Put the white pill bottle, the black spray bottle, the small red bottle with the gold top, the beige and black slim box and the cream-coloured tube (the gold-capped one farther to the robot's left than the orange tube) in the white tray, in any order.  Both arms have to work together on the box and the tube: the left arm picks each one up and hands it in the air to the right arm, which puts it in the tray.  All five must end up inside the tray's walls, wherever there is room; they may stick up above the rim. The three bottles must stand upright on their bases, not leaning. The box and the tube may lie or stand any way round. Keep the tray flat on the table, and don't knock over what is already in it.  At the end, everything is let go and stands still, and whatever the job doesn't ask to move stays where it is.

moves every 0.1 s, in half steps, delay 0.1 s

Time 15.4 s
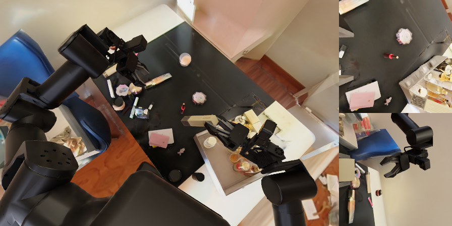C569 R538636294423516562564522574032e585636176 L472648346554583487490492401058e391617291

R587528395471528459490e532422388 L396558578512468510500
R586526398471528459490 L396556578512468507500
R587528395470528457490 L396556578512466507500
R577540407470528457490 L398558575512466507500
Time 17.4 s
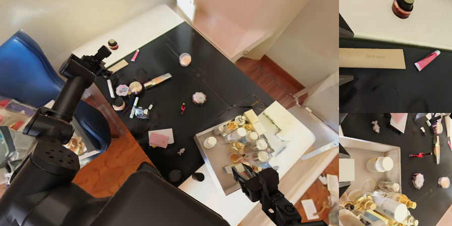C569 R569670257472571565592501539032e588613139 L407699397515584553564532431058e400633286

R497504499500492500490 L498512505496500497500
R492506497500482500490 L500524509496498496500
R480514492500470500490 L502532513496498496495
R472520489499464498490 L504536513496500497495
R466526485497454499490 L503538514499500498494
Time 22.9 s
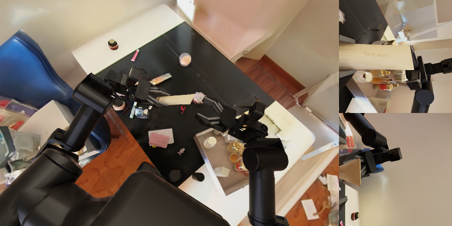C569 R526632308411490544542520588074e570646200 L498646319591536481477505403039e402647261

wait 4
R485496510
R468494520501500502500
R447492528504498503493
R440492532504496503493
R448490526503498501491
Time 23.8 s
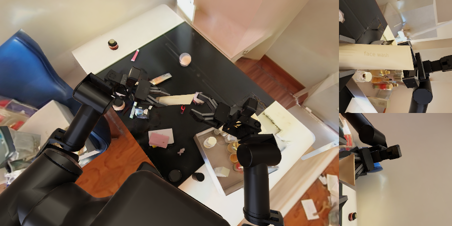C569 R519631313411489544542520589071e567647203 L498646319591535480477505403039e402647261

R462492519500500500495e500492522
R480496510500500500460e510492511
R495500503500498500460
R500500500500498500460
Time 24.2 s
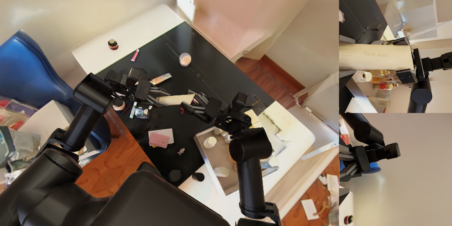C569 R513630316411488544541520589053e566646207 L498646319591535480477505403039e402647261

R500500500500500500460
R500500500500500500460
R500500500500500500460
hold
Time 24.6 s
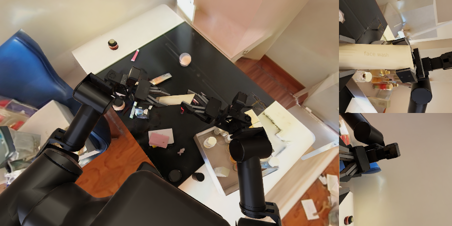C569 R513630316411488544541520589051e566646207 L498646319591535480477505403039e402647261

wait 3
L502500499500500500530
L502500499500500500530
L500500500500500500527
L500502500500500500510
hold
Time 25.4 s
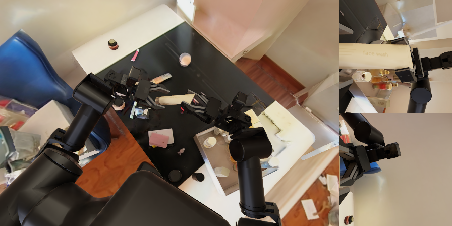C569 R513630316411488544541520589051e566646207 L498646319591535480477505403068e402647261

hold
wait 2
L487496502
L478486504
R515502490 L468480511
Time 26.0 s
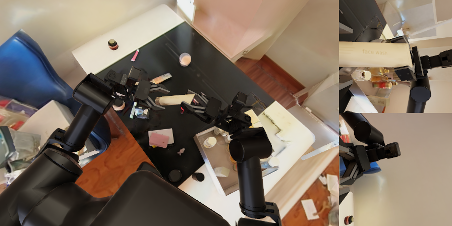C569 R513630316411488544541520589051e567646206 L497645318591535479476504403068e402647261

R532504480 L462478514
R555504462496504493490e548490452 L467486519502496504500
R566502448491510487490e558486431 L471492523503494505500
R576500423486518476490 L495518531501492511491
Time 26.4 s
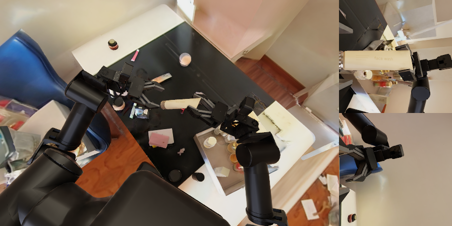C569 R520630311411491546543520588051e572645200 L492643320591536480477504403068e400646262

R578498404482522473490 L516544537501488515491
R578494392480522468490 L541572542501488520484
R575496390476524465490 L553586545500488522488
R575492390478526464490 L561594542498488523482
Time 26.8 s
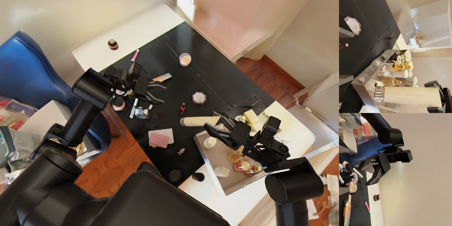C569 R538629290422519560563522575051e586636175 L497656330587548489486502401052e403646267

R575494390478526464490e530430385 L564596535498486523488
R575496390478526464490e518430391 L558584523499488521492
R576494391478526464490 L552568510500490518500
R578496390475526463490 L538546506500492513500
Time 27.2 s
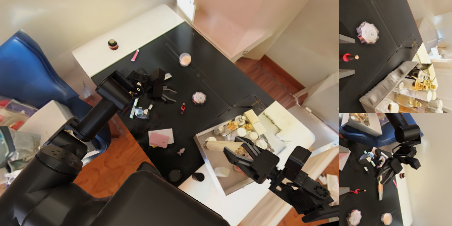C569 R552628268442546567580515559051e590623154 L508673335579561497496500400040e410647272

R578496392475526463490 L529532499500496509500
R572520402478526464490 L514514502
R567542414479526466490 L504504500
R540582440487516482490e433488417
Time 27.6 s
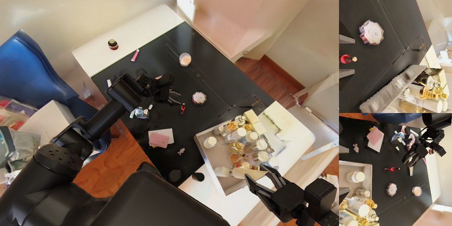C569 R567632248469569565591501541051e585616139 L512677335577564498497500400040e414647273

R519610466497504495490e420478406
R493640472494500505490
R483644479491500509490
R485618487495498507490
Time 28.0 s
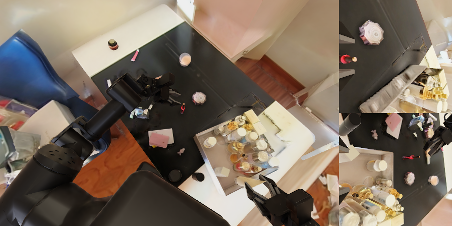C569 R571651245474570567592497539051e575614128 L512677335577564498498500400040e414647274

R488596490496498504490
R493568495
R492546497
R496522500
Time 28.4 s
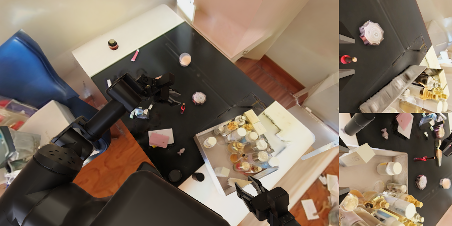C569 R570668244473571565592500539051e574613126 L512677335577564498498500400040e414647274

R497508499
hold
hold
R498514501 L513516496
R498528501 L525532492
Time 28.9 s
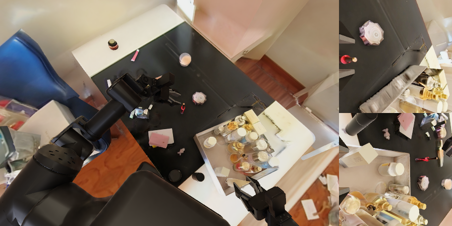C569 R570670244473571565592500539051e574613126 L512678336577564499498501400040e415648273

R497538499500498500490 L538552486497500499493
R498538501 L540560487497500499493
R498530501 L532552489498502501488
R498522501 L522540496498502501491
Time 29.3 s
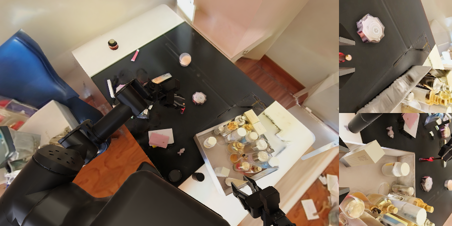C569 R570676244472571565592500540051e574613127 L518687334577564499498500400033e418650272

R498510501501498502521 L512520501500500500468
R498504501500498500521 L504508498500500500472
R500502500498500501519 L501502497500500500484
R500500500498500501506 L501502497499500498489
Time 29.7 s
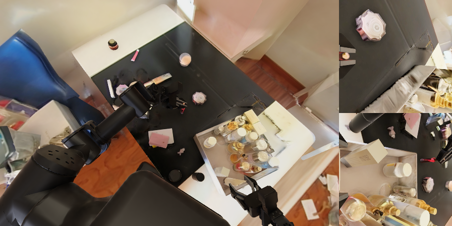C569 R570678244472571565592500540071e575614127 L520691334576564498498500400012e421650272

L501500497499500498489
L499502498498500501489
hold
hold
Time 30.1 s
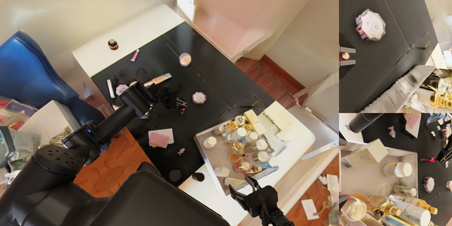C569 R570678244471571565592500540071e575614128 L520691333576564498498500400012e421650272

hold
hold
R502484495 L500480500
R504466489 L500460500
R514444473 L502426504
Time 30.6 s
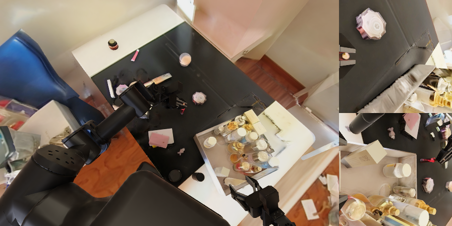C569 R570675243471571564591500541071e573612126 L520688333576565497497499400012e421650273

R520432459 L500404504
R532428438 L504376503
R537428422 L505360502
R538442423 L528378466504498496490
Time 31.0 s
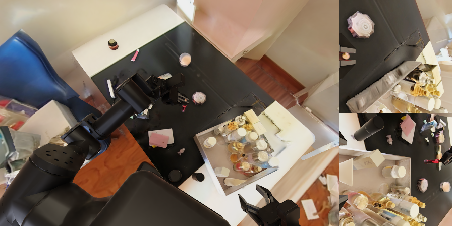C569 R574660232469570564591502542071e564608119 L521668330575565496497497400012e422648277

R536458433 L549404431504498496490
R527474451 L570450392
R521482465 L576474382
R511492481 L576492373
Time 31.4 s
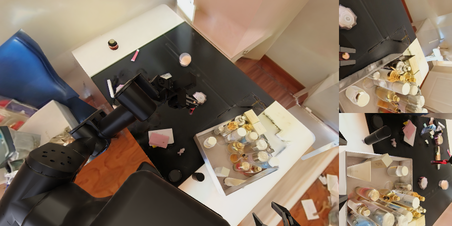C569 R579654222471571564591501541071e555604113 L532656314576565499500499400011e430649277

R505498493 L576494373
L576496373
L578494373
L576504373
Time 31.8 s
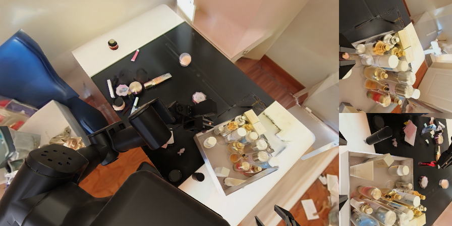C569 R580653221471571564591501541071e553603112 L546656291576565500500500400011e442653268

L573516373
L555564390496506502490
L539598421
L511614459
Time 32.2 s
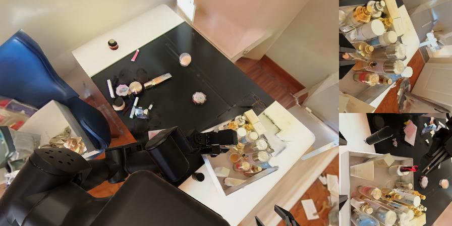C569 R580653221471571564591500540071e553603112 L557662274577563500498502400011e450656255

L498604479495500503490
L493574504
Re504488498 L491556509497496504490
Re504488498 L494526510e487500509
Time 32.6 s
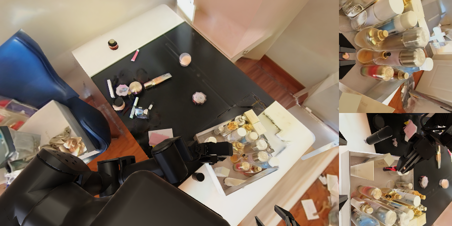C569 R580653221471571564592500540071e553603112 L559679269577564497496500400011e444658244

L494512510e489500514
L495500513
L499498507
L499498507
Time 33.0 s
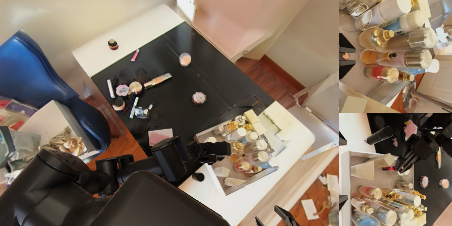C569 R580653221471571564591500540071e553602112 L558681269576565498497500400011e442658245

L499498507
L499500507
L498500505
L498500505
L498500505
L498500505
L498500505
L500500504
L500500504
L500500504
L500500504
L500500504
L499514503
L499526503
L497536499
L496540500e480500514
L496532500e480500523
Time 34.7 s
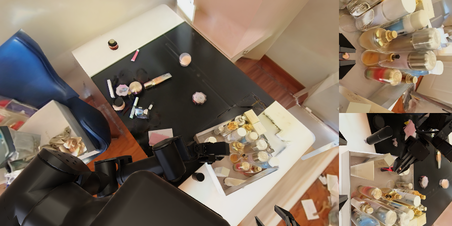C569 R580653221471571564591500540071e554601112 L559687269577564497498499400011e441658245

L496524504
L501508497502502499517
L500504496500502500517
L499502494500500500515e494498519
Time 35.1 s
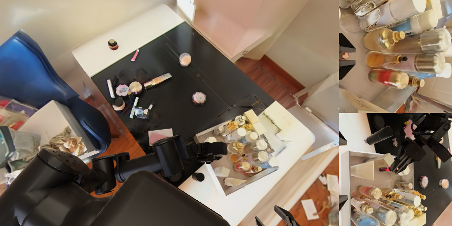C569 R580653221471571564591500540071e554601112 L558689271577564498498500400023e439658248

L499502494500500500505e494498519
L500500496
L502500490
L502500490
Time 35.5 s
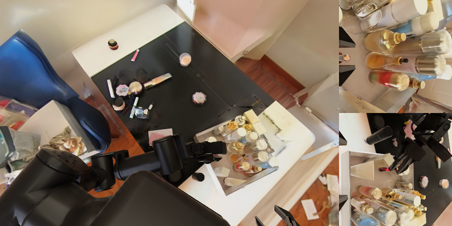C569 R580653221471571564591500540071e554601112 L558689271577564499499500400027e438658249

L502500490
L502500490
L502502490
L502502490
L501502493
L501500493
L501500493
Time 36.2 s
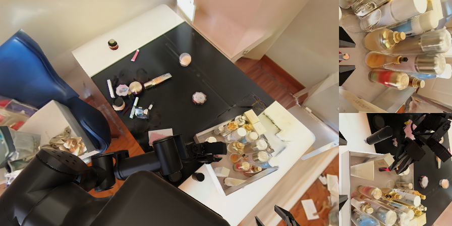C569 R580653221471571564591500540071e554601112 L558689271577564499498500400027e438658249

L500500496
hold
hold
hold
hold
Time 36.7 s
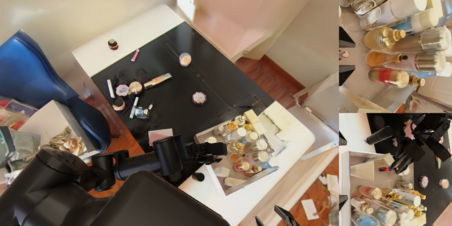C569 R580653221471571564591500540071e554601112 L558689270577564498498500400027e439658250

hold
L500480500
L500462500
L504426500499508498500
L505404497498514496500e524488562
L496386497500532491510e508478598
